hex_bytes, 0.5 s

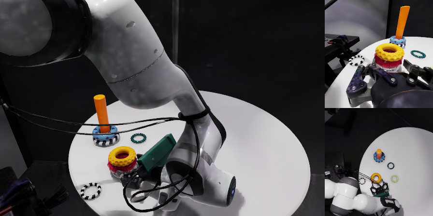R -117 499 530, -79 27 55, 57 0 82, 88. Camera 537, 0 48 88, 100 1 0

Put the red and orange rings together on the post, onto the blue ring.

8107F3838800800800000
